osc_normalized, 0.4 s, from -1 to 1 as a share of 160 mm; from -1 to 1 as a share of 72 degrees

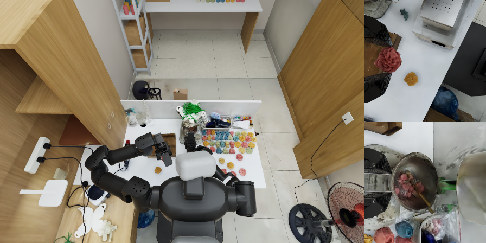R 542 6 64, 78 1 -62, 2 -100 0, 29. L 306 180 221, 0 0 -100, -41 91 0, 47. Camera -144 30 1395, 53 3 -85, 2 -100 -2

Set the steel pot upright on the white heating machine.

[-0.034, -0.022, 0.100, -0.004, -0.003, 0.013, 0.91, -0.001, -0.002, 0.000, 0.000, 0.000, 0.000, 0.35]
